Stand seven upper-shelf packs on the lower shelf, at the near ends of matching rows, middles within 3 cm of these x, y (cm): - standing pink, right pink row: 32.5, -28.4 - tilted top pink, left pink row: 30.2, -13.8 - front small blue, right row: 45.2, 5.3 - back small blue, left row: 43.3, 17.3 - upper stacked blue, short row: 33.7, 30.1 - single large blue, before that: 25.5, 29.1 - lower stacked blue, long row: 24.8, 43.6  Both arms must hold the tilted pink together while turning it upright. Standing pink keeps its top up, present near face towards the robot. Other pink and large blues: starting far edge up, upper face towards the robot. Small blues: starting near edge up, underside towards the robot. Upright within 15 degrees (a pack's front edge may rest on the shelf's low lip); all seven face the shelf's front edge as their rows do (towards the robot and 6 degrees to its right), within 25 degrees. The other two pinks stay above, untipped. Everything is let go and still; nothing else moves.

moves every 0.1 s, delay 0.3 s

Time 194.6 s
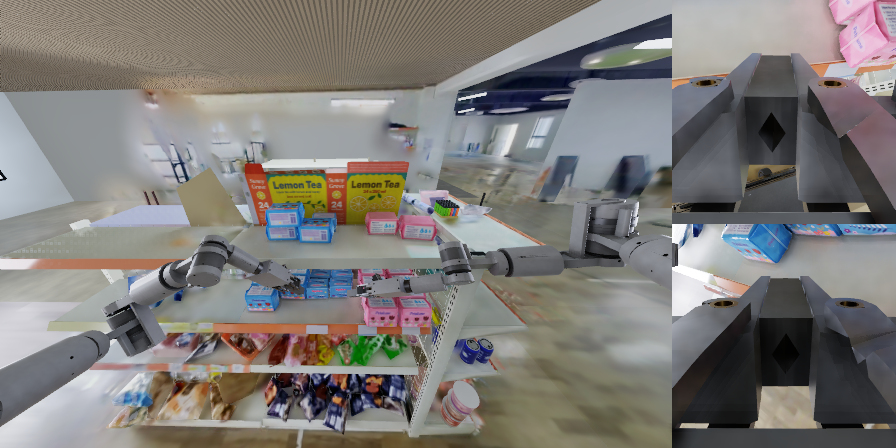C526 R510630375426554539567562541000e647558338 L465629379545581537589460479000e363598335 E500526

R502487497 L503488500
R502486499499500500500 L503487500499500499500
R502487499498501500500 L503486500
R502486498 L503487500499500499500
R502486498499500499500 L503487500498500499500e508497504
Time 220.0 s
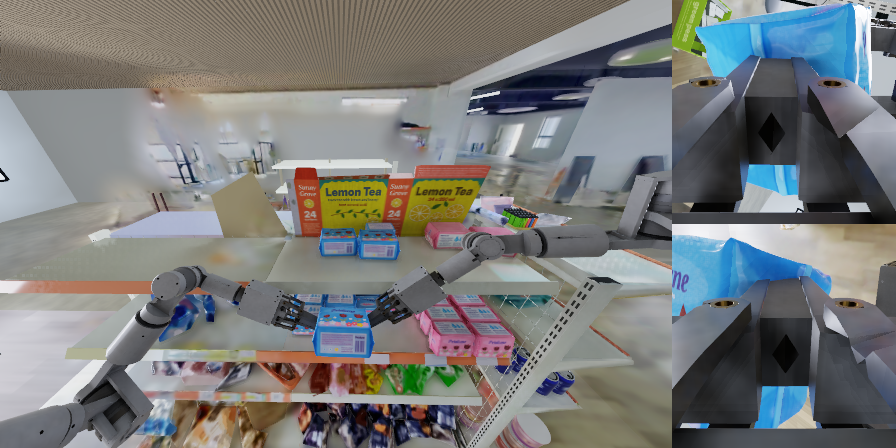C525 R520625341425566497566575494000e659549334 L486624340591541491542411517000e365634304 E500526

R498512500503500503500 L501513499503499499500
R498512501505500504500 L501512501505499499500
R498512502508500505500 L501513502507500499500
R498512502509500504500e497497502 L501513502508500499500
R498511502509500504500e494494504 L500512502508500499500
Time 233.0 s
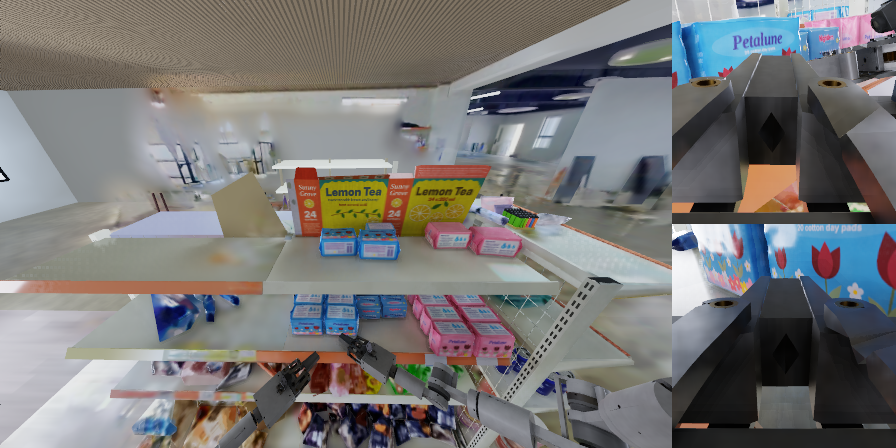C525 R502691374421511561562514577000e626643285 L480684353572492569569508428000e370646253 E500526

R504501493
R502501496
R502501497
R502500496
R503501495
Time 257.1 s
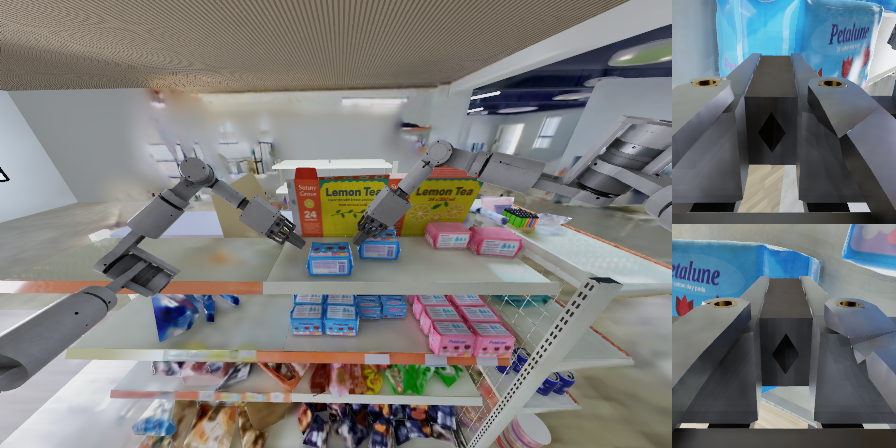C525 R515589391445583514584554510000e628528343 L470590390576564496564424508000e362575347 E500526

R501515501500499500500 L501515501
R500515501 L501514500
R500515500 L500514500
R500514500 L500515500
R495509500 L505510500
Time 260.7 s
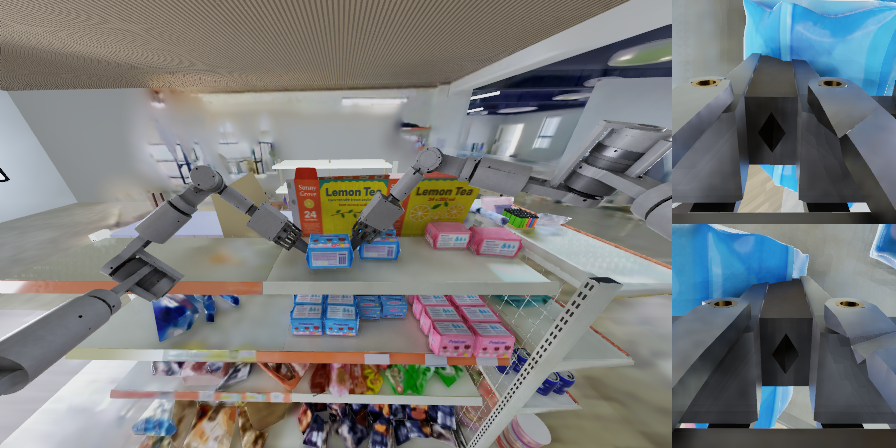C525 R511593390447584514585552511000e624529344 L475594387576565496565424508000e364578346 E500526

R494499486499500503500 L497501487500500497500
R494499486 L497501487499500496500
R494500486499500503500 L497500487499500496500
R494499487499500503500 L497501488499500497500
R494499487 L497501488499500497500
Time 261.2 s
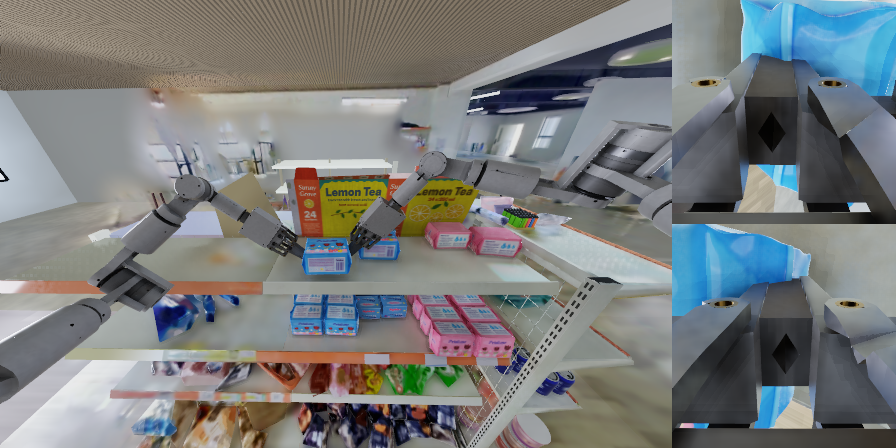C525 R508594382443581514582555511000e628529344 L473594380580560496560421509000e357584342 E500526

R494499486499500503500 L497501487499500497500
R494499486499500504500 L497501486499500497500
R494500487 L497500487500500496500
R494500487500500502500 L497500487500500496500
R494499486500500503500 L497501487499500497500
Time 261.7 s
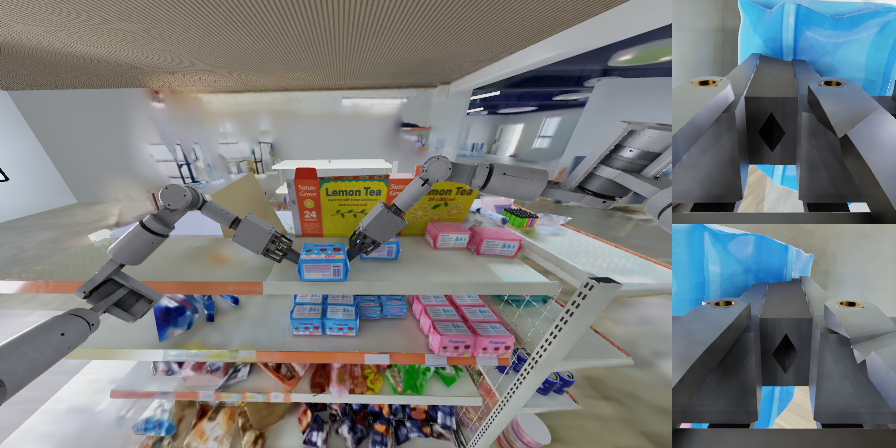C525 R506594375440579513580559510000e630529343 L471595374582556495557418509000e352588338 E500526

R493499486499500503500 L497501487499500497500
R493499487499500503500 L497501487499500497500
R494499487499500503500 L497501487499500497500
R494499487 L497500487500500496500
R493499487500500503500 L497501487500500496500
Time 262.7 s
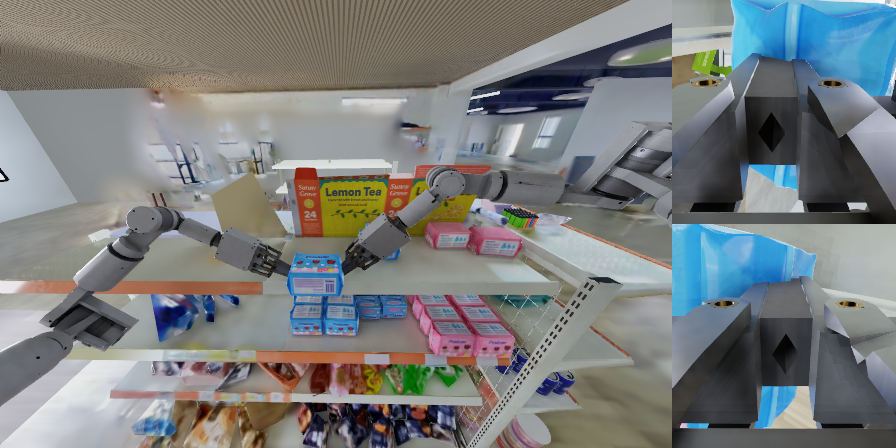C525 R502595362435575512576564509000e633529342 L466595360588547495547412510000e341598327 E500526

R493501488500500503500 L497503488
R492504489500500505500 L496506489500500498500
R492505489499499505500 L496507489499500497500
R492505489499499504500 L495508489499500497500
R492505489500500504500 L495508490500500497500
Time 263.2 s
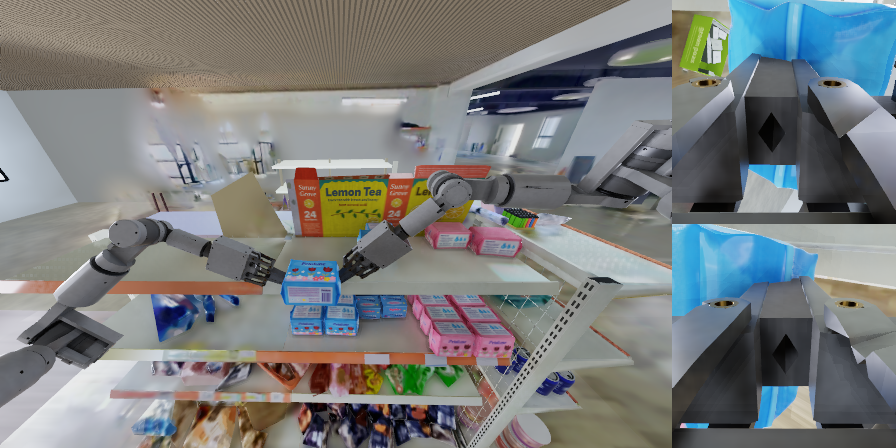C525 R499597355432572512573568509000e634528342 L464597354590542495543410510000e336602320 E500526

R492504489500500504500 L496507489
R492505489500499504500 L496507489499500497500
R492505489500499504500 L496507490499500497500
R493507492500500504500 L496510493
R493509495500500504500 L496511495
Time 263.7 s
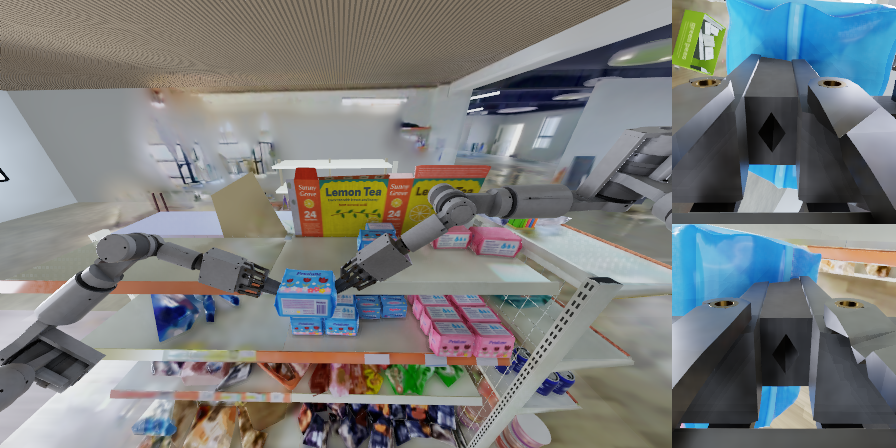C525 R496601349427568511569572510000e635531342 L461601348592538495538408511000e332607312 E500526

R492510496500499504500 L497512496
R493511496501499505500 L497512497500500499500
R493511496501499505500 L496512497
R493510497500499504500 L496513496
R493510496500499504500e496506502 L497513497
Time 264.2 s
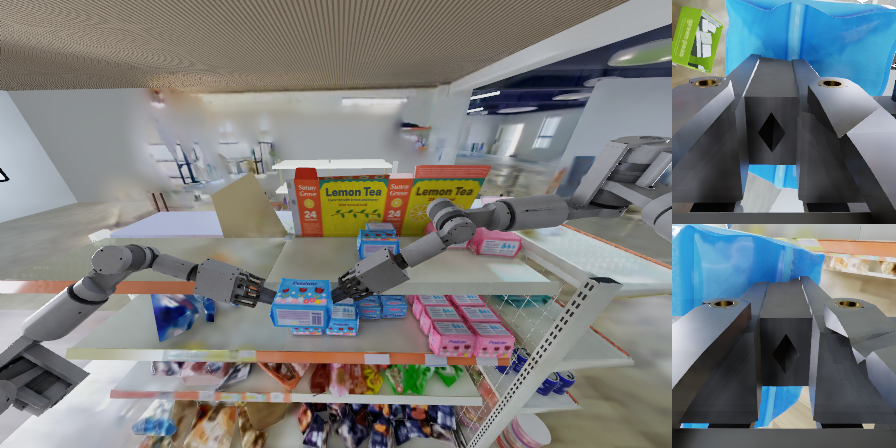C525 R494608346423563511564576510000e634535343 L459606345593537495537408511000e329610305 E500526

R493510496501499504500e496506502 L497512497500500499500
R493510496501499504500 L497512497
R493510497501499504500 L497512498501500499500
R493511498501499504500 L497512498
R493511498501499504500 L497513498
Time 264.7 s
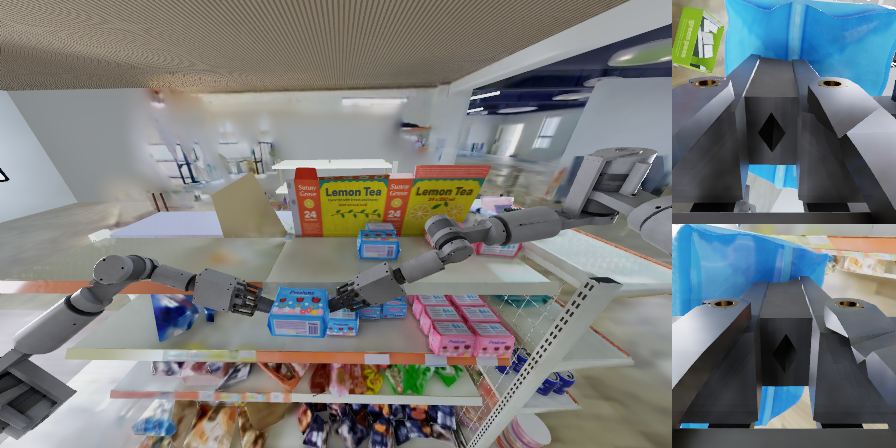C525 R492614345420558511559580511000e634541345 L457613344593536495536408511000e328614299 E500526

R494511497501499504500 L497512498
R494511497501499504500 L497512498501500500500
R494511498501499504500 L497513498
R494510498501499504500 L497512498
R494511498502499503500 L497512499502500499500
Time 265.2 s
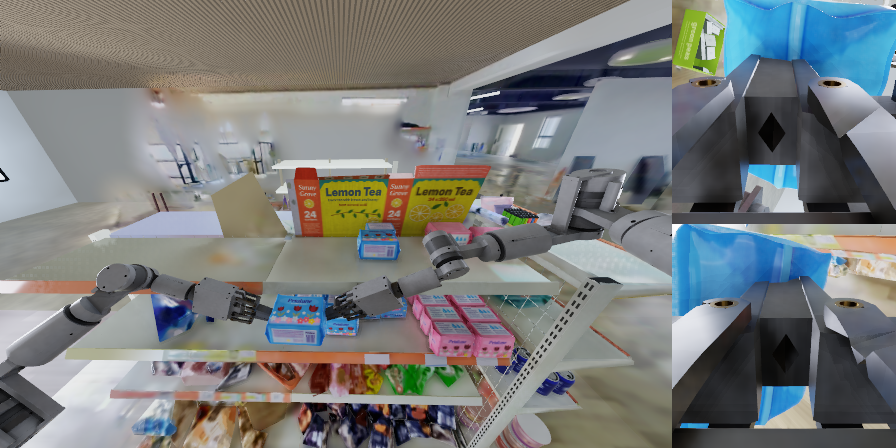C525 R489622344416553511554583513000e634552346 L454621343593536496536407509000e328617293 E500526

R495511499503499503500 L498513500504500499500
R495512500504499503500 L498514500504500500500
R495512500504499503500 L498513500504500500500
R495511500504499503500 L498513500504500500500
R495512500504499503500 L498513499504500500500
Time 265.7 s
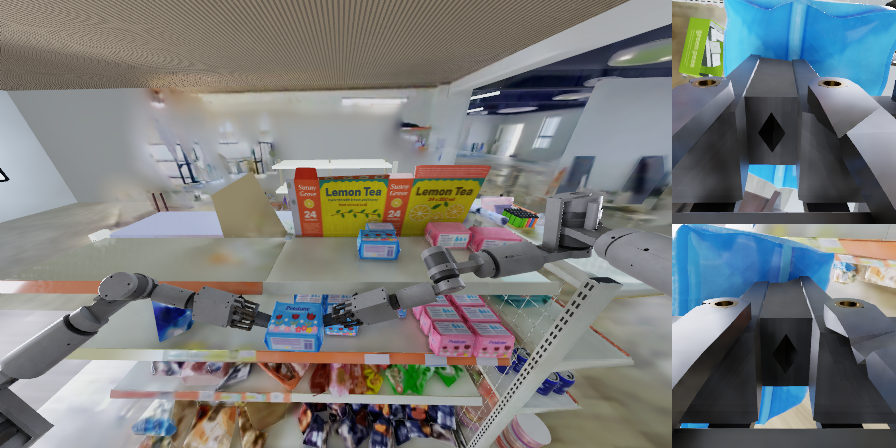C525 R487628345413549513550585518000e635564345 L453627343593536498536407504000e328619289 E500526

R495512500504499503500 L498513500504500500500
R496511500504500502500 L498513500504500500500
R497511501505500502500 L499513501505500500500
R497512502507499502500 L499513501506500500500
R497512503507499501500 L499513502507500501500
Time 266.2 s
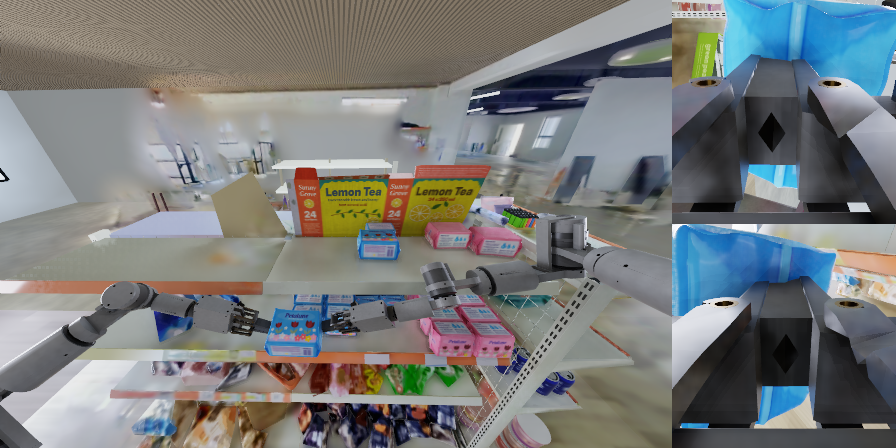C525 R486636346412544516547584527000e636578343 L451635344593536501536407495000e328622283 E500526

R496512502507500501500 L499514502507500501500
R497512502507500502500 L499513502507501500500
R497512502507499502500 L500513502507500500500
R497512502508499501500 L500513503508500501500
R497512502508499501500 L499514502507500501500
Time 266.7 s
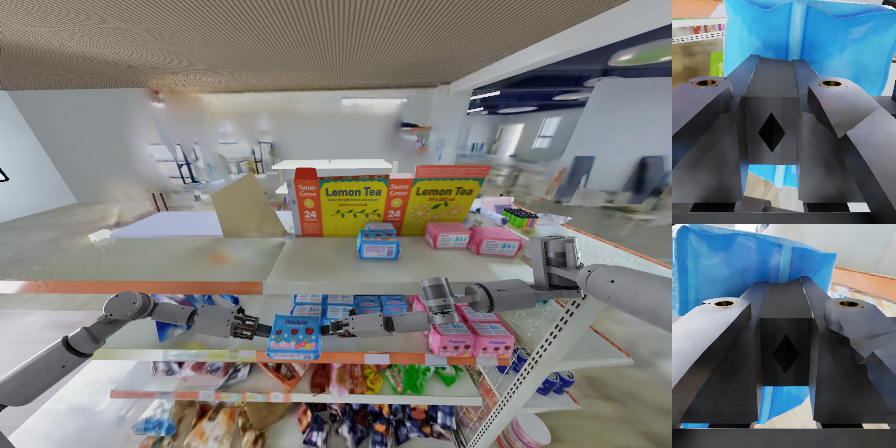C525 R485643347411540521545581537000e636589339 L450641345593537505537409484000e329624279 E500526

R497512502507499501500 L500513502507500500500
R498512502508500501500 L500513503508500500500
R498512502509500501500 L500513503508500500500
R498513501508499501500 L500513503508499500500
R498512501508499501500 L500513503508499501500
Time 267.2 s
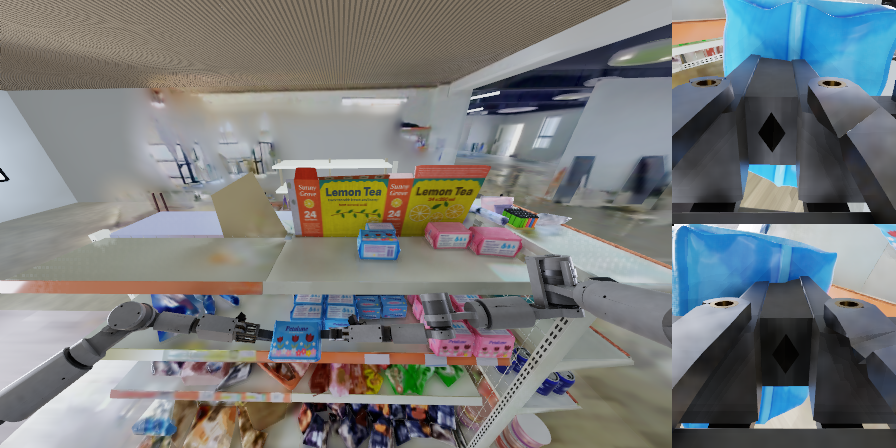C525 R484650350410536526544575549000e636600334 L450648347592537511538413470000e332627273 E500526

R498512502509499501500 L500513503508500501500
R498513502510499500500 L500513503509500500500
R498512501510499500500 L500513503509499500500
R498512501509500501500 L500513503508499500500
R498513501509500500500 L500513503509500500500
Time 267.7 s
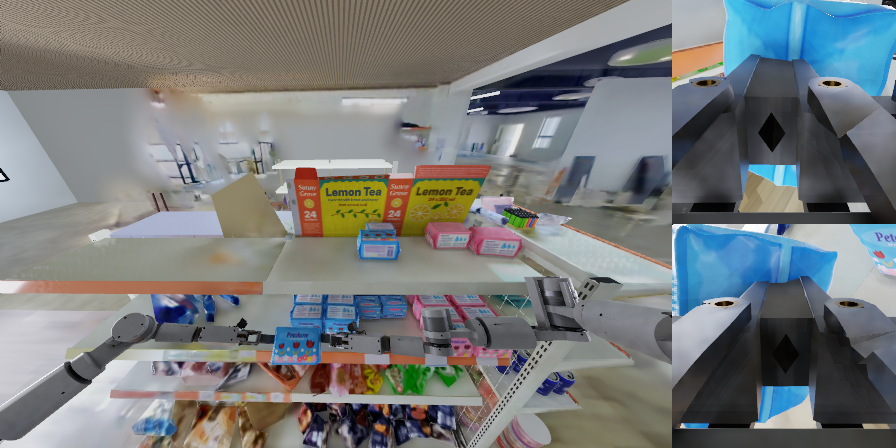C525 R484657352410531530544566562000e637611326 L449655349592536517539420456000e335631267 E500526

R498513500510499500500 L501513503510500501500
R499512501510499501500 L501512503509499501500
R499513501510500500500 L501513503510499500500
R498513501511500500500 L501513503510499500500
R499513501511500500500 L501513503509499500500
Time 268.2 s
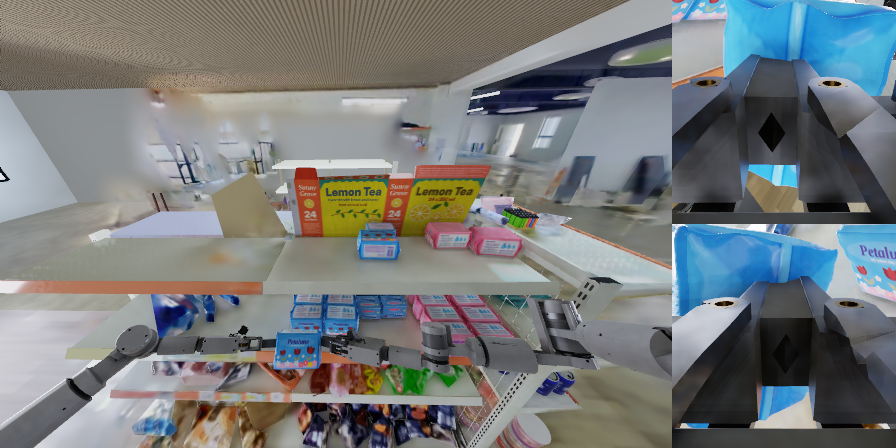C525 R484664354410525535543553573000e636622316 L449662351591533524541430442000e339634261 E500526

R499512501510500500500 L501513503510499500500
R499513501510500501500 L501513503510499500500
R499513501510500501500 L502513502510499500500
R499513501511500500500 L502512503510499500500
R499513502512500500500 L501512505511499500500
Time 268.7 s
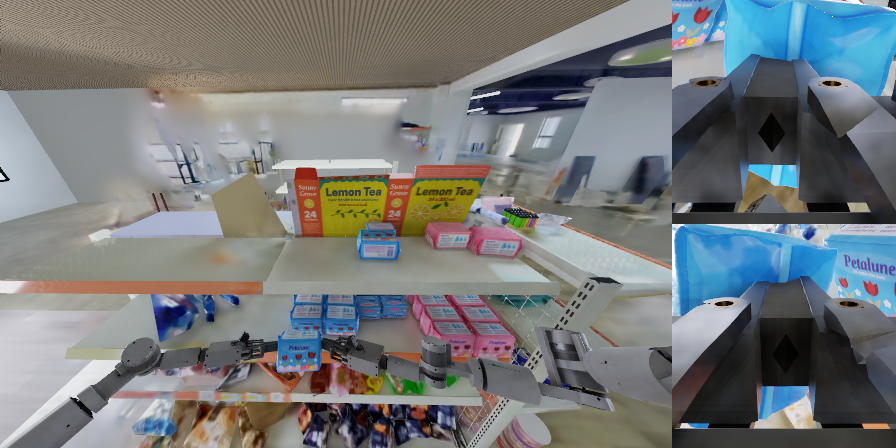C525 R483670356410518540544536582000e633633302 L449669353591528532542444429000e346638254 E500526

R499513502512500500500 L501511505512499500500
R498510505514502500500 L501509508513499499500
R499508508516503500500 L501507510515499499500
R499505510515504501500e469512471 L502504512515498499500
R500505510514504500500e472508479 L502502512514498500500
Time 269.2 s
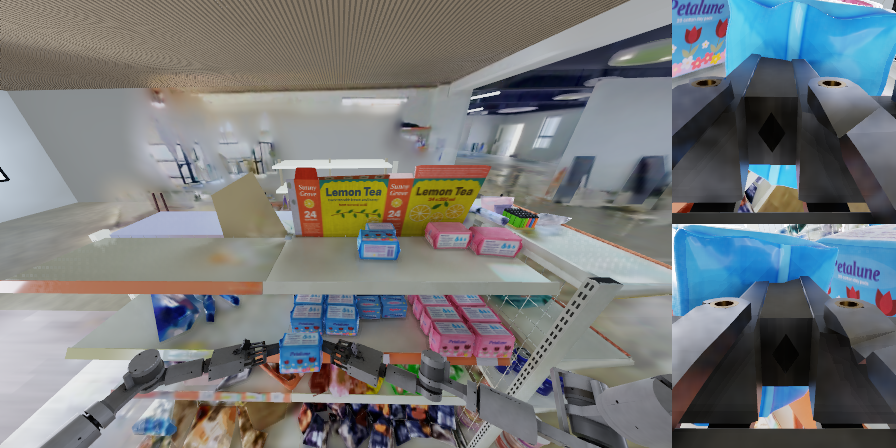C525 R483676359411509544545514588000e624643285 L449676356590520539544463418000e354642250 E500526

R499500506508502501500 L502500508508498499500
R499502505 L502500507
R498501507501500500500 L502500508501500500500
R498501508 L502500509
R499501507502500500500 L501500509502500499500
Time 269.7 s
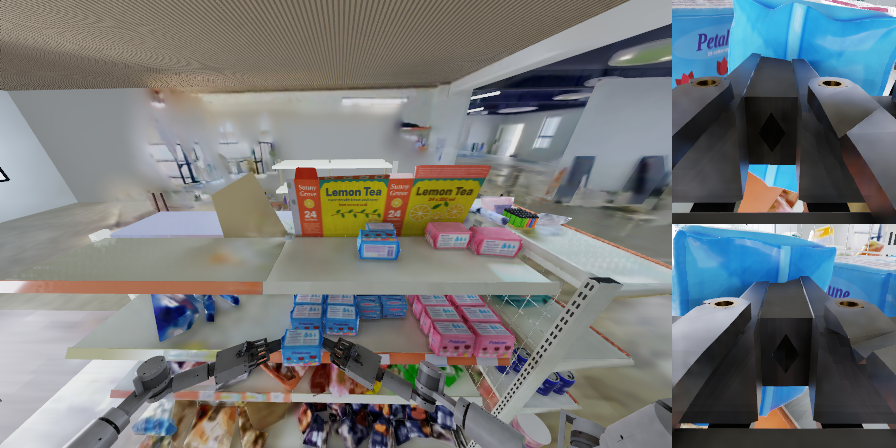C525 R484678363413500549549497587000e612648274 L449678362588512545547480414000e363645251 E500526

R499500506 L501500507
R498501506 L502500506
R499501505501500500500 L502500506501500500500
R499500504 L501500505
R499500504501500500500 L501500504
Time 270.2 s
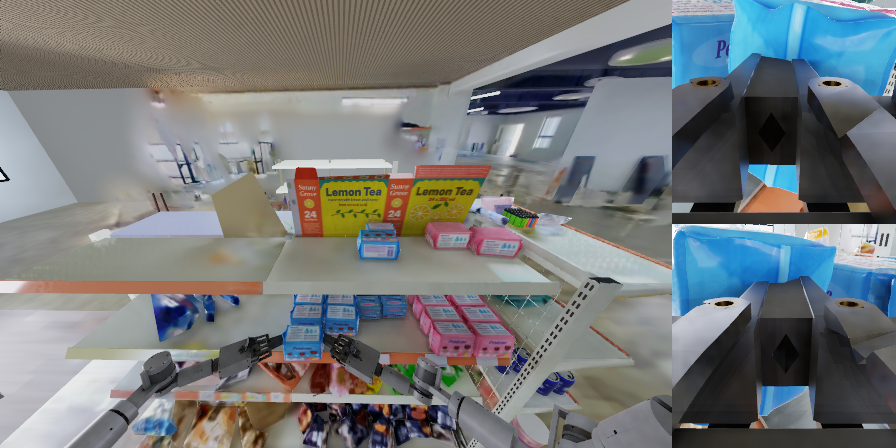C525 R484679368413499549549496587000e609647276 L449678366588510546547482414000e364646255 E500526

R499501504 L502500504
R498501502501500500500 L502499504
R498500502 L501499503501501500500
R499500502 L501500503
R499500502502500500500 L502500503
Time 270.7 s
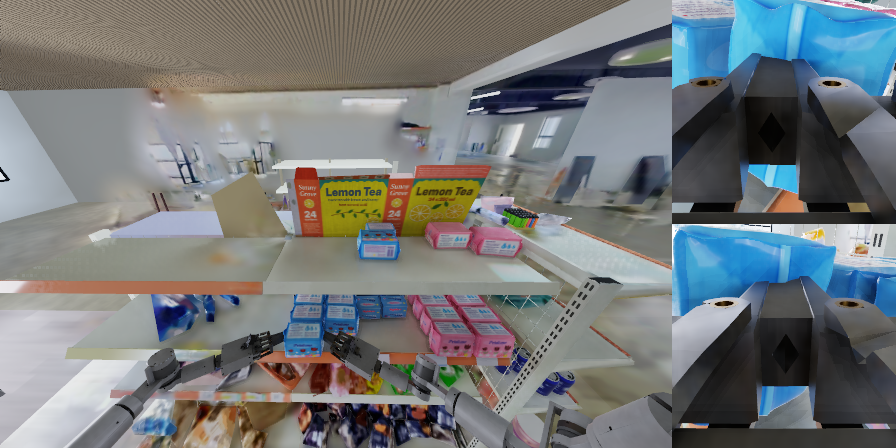C525 R484679370413498550550495586000e608647278 L449678369588510546547483413000e365646257 E500526

R498500502 L502499502
R498500502e500499506 L501500502
R499500502 L501500502501500499500
R499500502 L502499502
R499500501 L502500503
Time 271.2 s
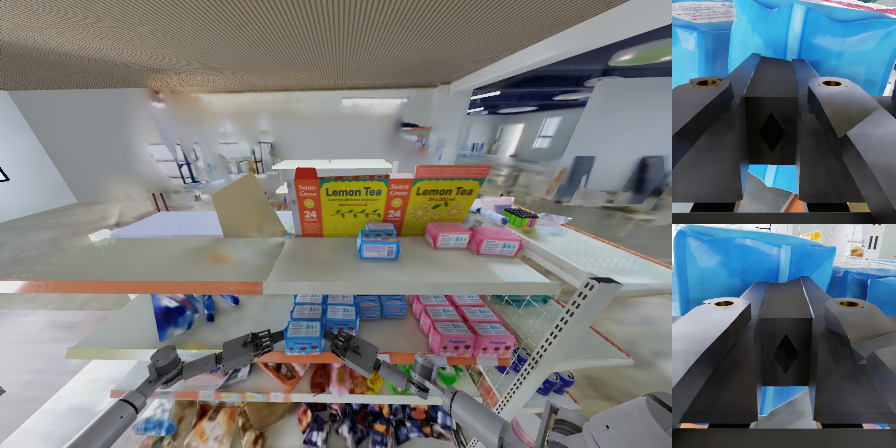C525 R484679372414498550550493586000e606647279 L449678371588510546547484413000e365647260 E500526

R499501502 L502500503
R499501502 L502499502
R499500501501500500500 L501499502
hold
hold
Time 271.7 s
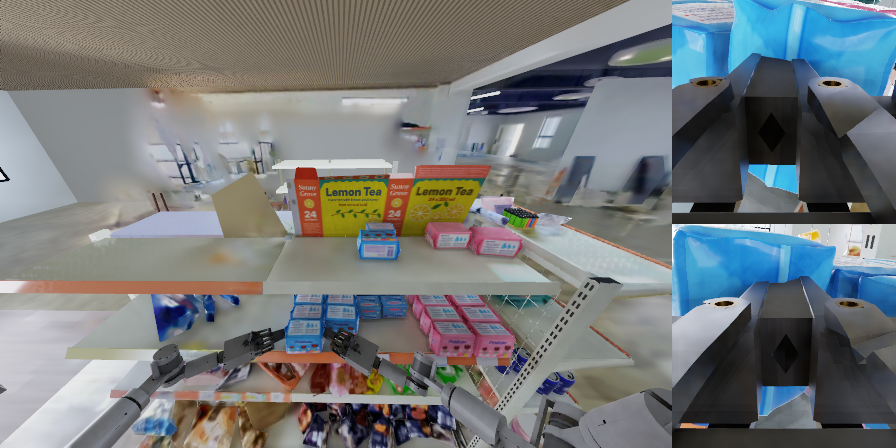C525 R484680374414497550550493586000e606646281 L449679372588509546547485413000e366647261 E500526

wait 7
R498500499
R499500499
hold
R499500498
R498506499 L501506500
R498512499 L501512500
R498514499 L501513500
R498512499 L501510499
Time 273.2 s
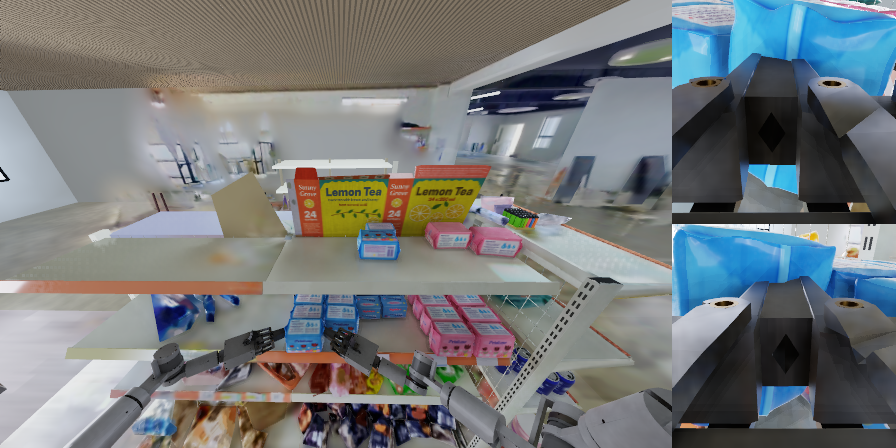C525 R484680374414497550551493586000e605646281 L449680373588509546547485413000e366647262 E500526

R503505498 L496505498
R509502497 L491501497
R511501497 L490500497
R509501498 L492500498
R505501496 L495500496
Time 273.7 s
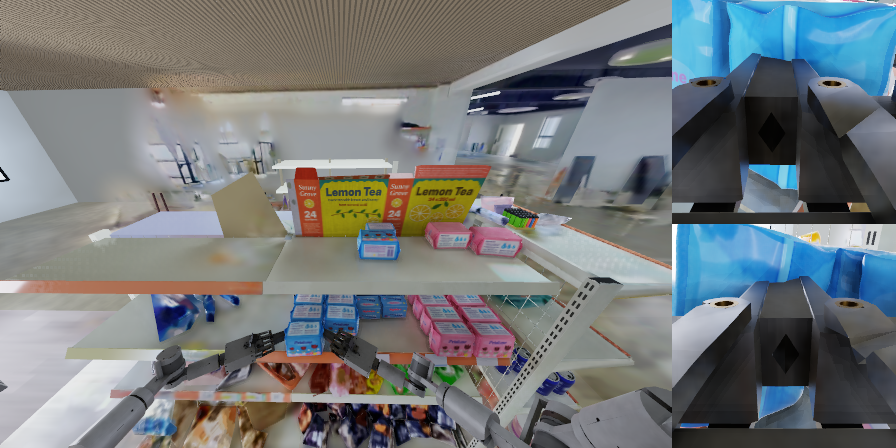C525 R484682373413495550550492586000e602646281 L448682372589508545546484412000e367647263 E500526

R503500493 L498500493
R502500492 L498500492
R501500493 L499500493
R501500494 L499500494
R501500495 L499500494
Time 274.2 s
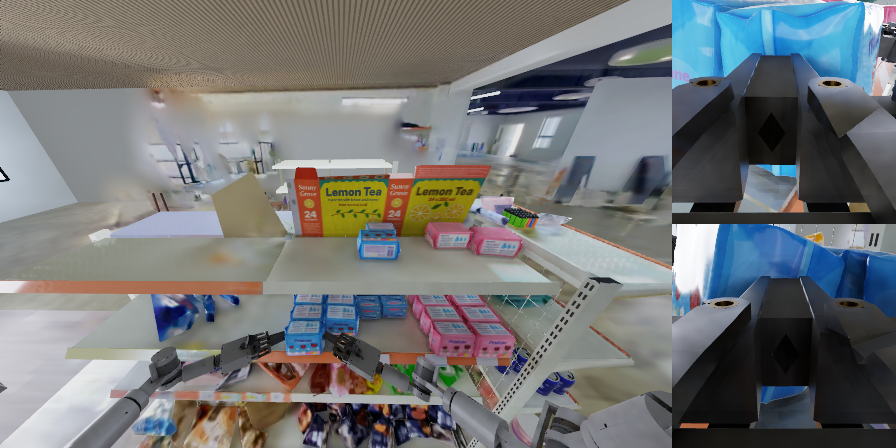C525 R486682370413496549549491587000e605647278 L446682370589508545546485412000e365647261 E500526

R501501495 L499500494
R501501495 L499500495
R501500496e506500501 L500500496
R501500497e506500502 L500500497
R501501497 L499500497
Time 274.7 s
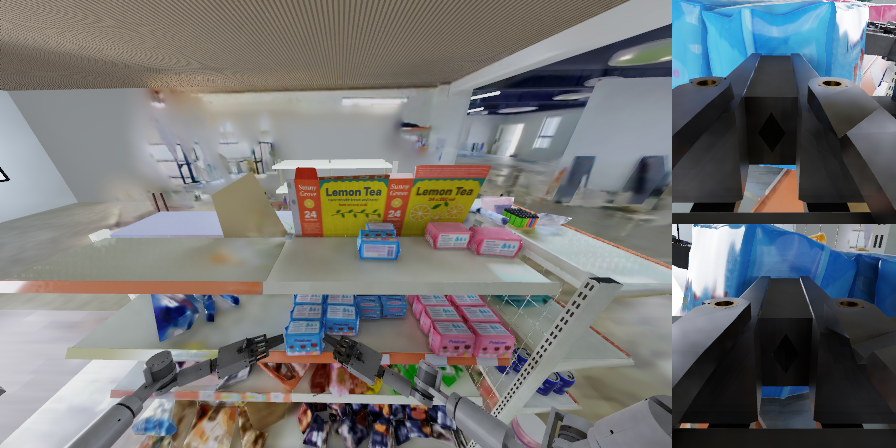C525 R486682367413496549549492587000e607648276 L445682367589508545546485412000e365647258 E500526

R501500497 L499501496
R501500497 L500501496
R501501496 L500500497
R500500497 L499500497
R500500497 L499500497
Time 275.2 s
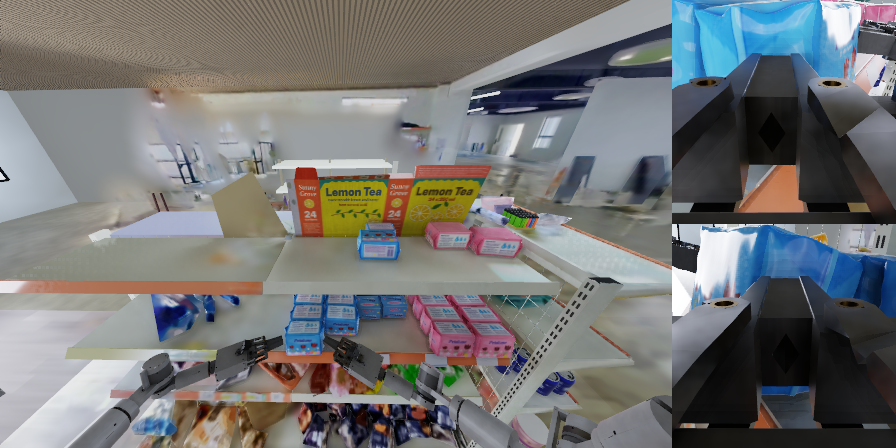C525 R487682366413496549549492587000e609648275 L445681365589508545546485412000e364646257 E500526

R501500497 L500500496
R501501497 L500500497
R501501497 L499501497
R501500497 L500500497
hold
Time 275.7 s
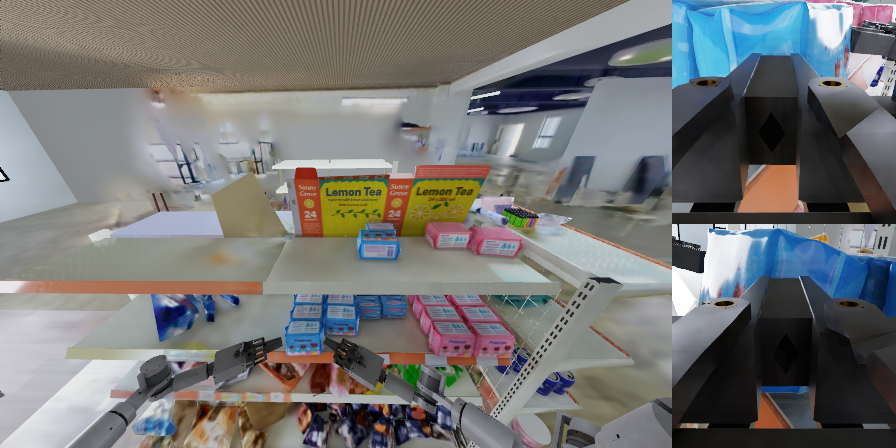C525 R487681364413496549549492587000e610648274 L444681364589508545546485412000e364646255 E500526

hold
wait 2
R503499496492498500500 L501499496495501500500
R506497493484497500500 L501496493490502500500
R507498492483497499500 L501496492489502500500
R507495493483496500500 L502496492489503499500
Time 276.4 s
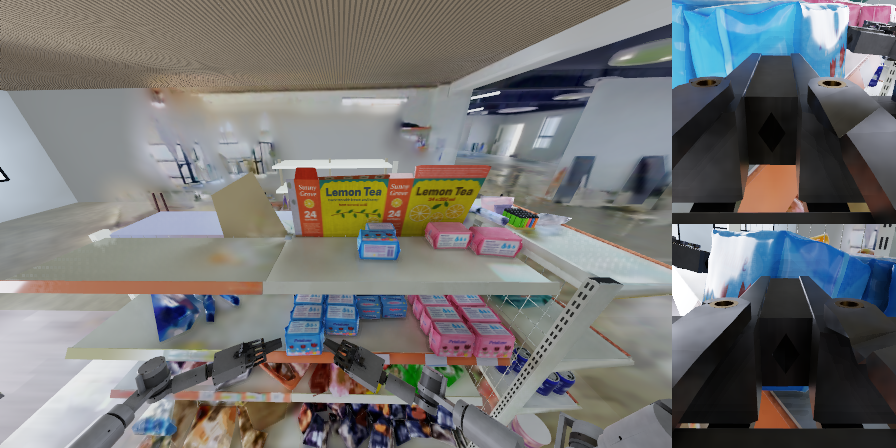C525 R487681362413498548548498587000e614647276 L445680362589509544545481413000e363646254 E500526

R508497493482496500500 L502496491489503499500
R508497494482497500500 L501496492488503500500
R507496493483497500500 L501497492488503500500
R507496493483496501500 L502496492489502499500
R508495493482496501500 L502495491489502499500
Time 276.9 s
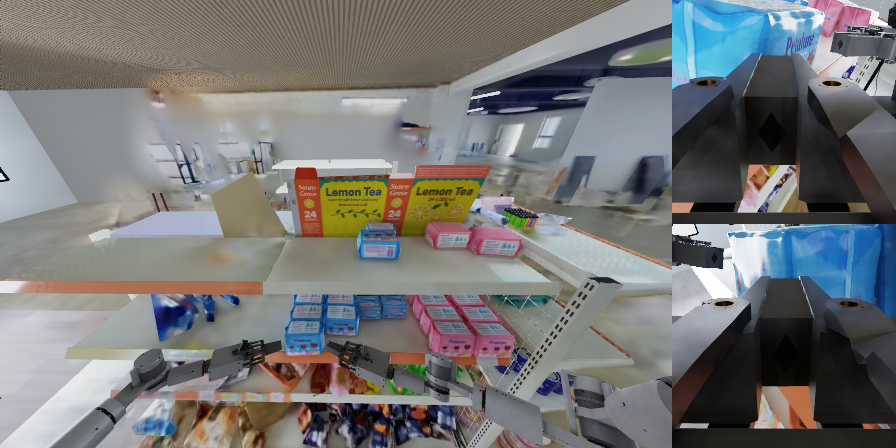C525 R491679358410513541543529586000e632639290 L446677358592517536540460417000e356643254 E500526

R508494494482497501500 L502495491489502499500
R508493494483499500500 L503494492488502499500
R508493494484501499500 L504493494488502499500
R507491494485501499500 L505491495490502499500
R508490496487502498500 L505491495491501500500
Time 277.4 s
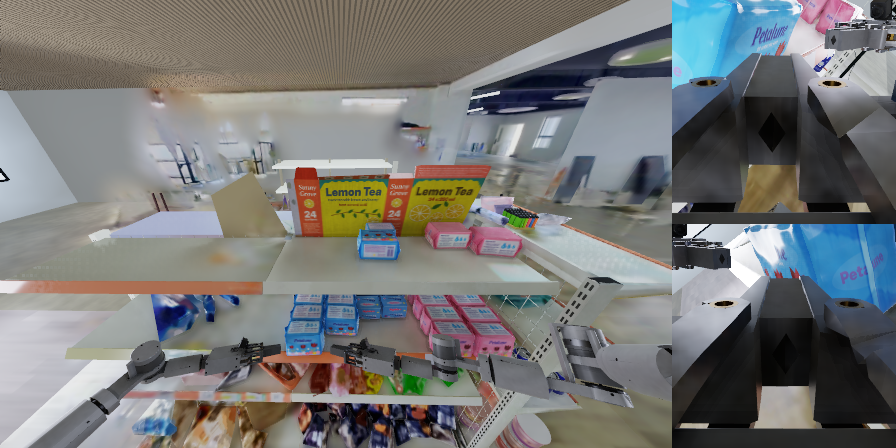C525 R495676354407523530537558572000e643625308 L447675353593523528536441428000e349640257 E500526

R508490497488503496500 L506491496491501500500
R507489497488503496500 L506490496491501500500
R507488498489503496500 L506490497491501500500
R507489498491503495500 L507490498492501500500
R506488499491503495500 L507489498493500499500
